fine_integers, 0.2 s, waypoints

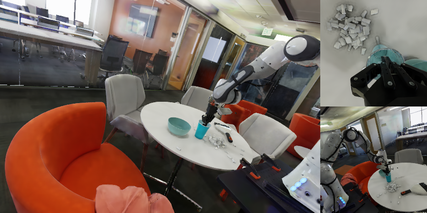R 588 -27 102, 0 0 -100, -13 99 0, 9. Camera -75 892 558, 75 -56 -37, -48 -83 30
58751,-2671,10233,2110,-31298,30,913

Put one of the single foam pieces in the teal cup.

58795,-2702,10333,2106,-31308,6,0
